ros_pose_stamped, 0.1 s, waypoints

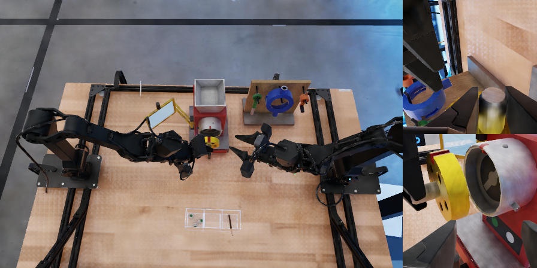R 64 -85 166, 45 86 -26, 89 -46 1, 39. L 40 4 152, 22 -86 -46, 5 48 -88, 16. Camera -308 19 1022, 43 1 -91, 2 -100 0
right_pose: {position: {x: 0.0638, y: -0.0852, z: 0.1658}, orientation: {x: -0.677, y: -0.413, z: -0.522, w: 0.314}}
right_gripper: {position: 0.0386}
left_pose: {position: {x: 0.0398, y: 0.0039, z: 0.1525}, orientation: {x: -0.037, y: 0.854, z: -0.508, w: 0.108}}
left_gripper: {position: 0.0160}

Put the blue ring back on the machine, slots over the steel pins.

right_pose: {position: {x: 0.0648, y: -0.0850, z: 0.1685}, orientation: {x: -0.672, y: -0.410, z: -0.528, w: 0.317}}
right_gripper: {position: 0.0397}
left_pose: {position: {x: 0.0639, y: 0.0005, z: 0.1525}, orientation: {x: -0.061, y: 0.860, z: -0.496, w: 0.101}}
left_gripper: {position: 0.0000}
